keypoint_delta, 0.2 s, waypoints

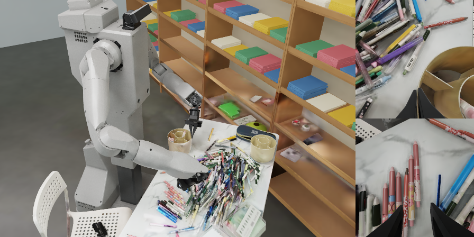R 16 1263 1266, -42 79 45, 74 2 67, 32. L 81 1231 1618, -12 70 -70, -99 -5 12, 2. Camera 1341, 0 56 83, 100 0 0

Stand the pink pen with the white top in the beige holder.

R498504506497500497503500503 L501500500503500500494500501
